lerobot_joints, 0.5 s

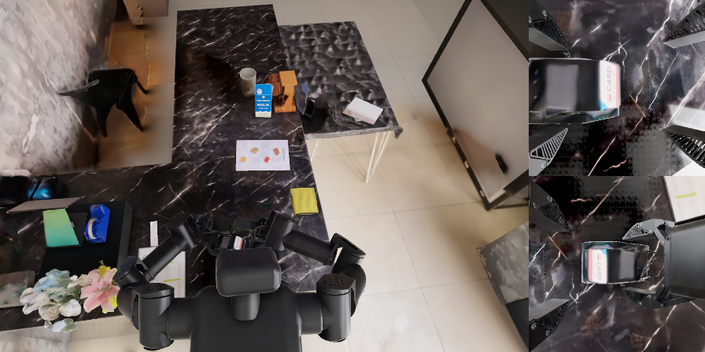R joints -41 -29 65 -112 -10 74 38, 373 -3 99, 8 36 -93, 98 -21 0, 92. L joints -32 36 -54 -85 -15 16 -66, 394 109 30, -9 -41 -91, -97 23 0, 100. Camera -133 -30 1499, 52 -3 -85, -4 -100 1
{"right_j1.pos": -40.7, "right_j2.pos": -28.7, "right_j3.pos": 64.7, "right_j4.pos": -112.2, "right_j5.pos": -9.9, "right_j6.pos": 73.7, "right_j7.pos": 37.8, "right_grip.pos": 90, "left_j1.pos": -31.7, "left_j2.pos": 36.5, "left_j3.pos": -53.5, "left_j4.pos": -84.9, "left_j5.pos": -14.8, "left_j6.pos": 15.5, "left_j7.pos": -66.4, "left_grip.pos": 97}

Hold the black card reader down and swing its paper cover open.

{"right_j1.pos": -41.9, "right_j2.pos": -20.4, "right_j3.pos": 66.9, "right_j4.pos": -101.7, "right_j5.pos": -8.4, "right_j6.pos": 71.0, "right_j7.pos": 36.3, "right_grip.pos": 90, "left_j1.pos": -31.9, "left_j2.pos": 35.6, "left_j3.pos": -49.9, "left_j4.pos": -68.9, "left_j5.pos": -6.1, "left_j6.pos": -3.6, "left_j7.pos": -66.3, "left_grip.pos": 96}
